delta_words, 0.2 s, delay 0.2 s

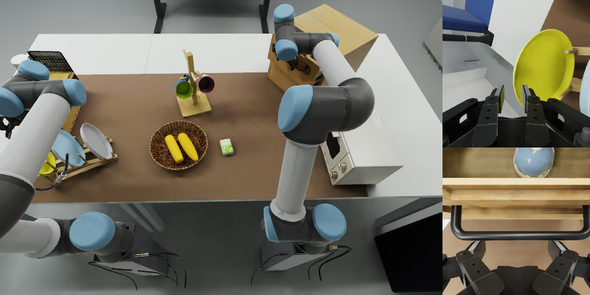R 315 768 939, 27 94 20, 59 0 -81, 83. L -726 724 490, -59 74 -31, 66 67 34, 26. Camera 1022, 1 85 52, 100 -1 0

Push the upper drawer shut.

R right 15 down 2 away 12 tipaway 0 open 1 L tipaway 0 open 1
